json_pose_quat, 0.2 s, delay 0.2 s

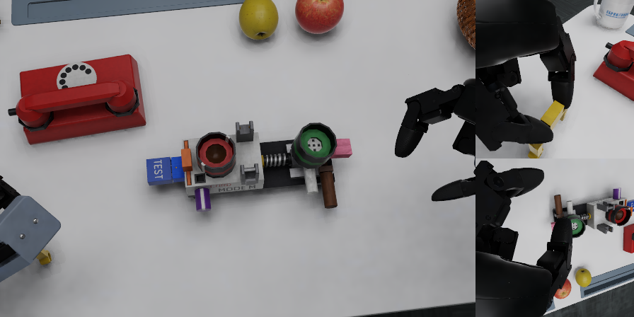R 227 -170 218, -37 59 -72, 90 43 -12, 45, tips 3 55 130, 1 109 124, -41 42 60. L 243 275 71, 6 -44 -90, -97 -23 5, 24, tips 6 -68 119, 1 -107 125, -40 -49 61. Camera 54 30 776, 34 -3 -94, -8 -100 0
{"right": {"position": [0.227, -0.170, 0.218], "rotation": [0.344, -0.513, -0.772, -0.153], "gripper": 0.045, "thumb": [0.003, 0.055, 0.130], "index": [0.001, 0.109, 0.124], "middle": [-0.041, 0.042, 0.060]}, "left": {"position": [0.243, 0.275, 0.071], "rotation": [0.159, 0.766, -0.601, 0.161], "gripper": 0.024, "thumb": [0.006, -0.068, 0.119], "index": [0.001, -0.107, 0.125], "middle": [-0.040, -0.049, 0.061]}}

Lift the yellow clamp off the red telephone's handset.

{"right": {"rotation": [0.344, -0.512, -0.772, -0.153], "gripper": 0.050, "thumb": [0.003, 0.056, 0.129]}, "left": {"position": [0.240, 0.277, 0.069], "rotation": [0.161, 0.770, -0.597, 0.159], "gripper": 0.009}}
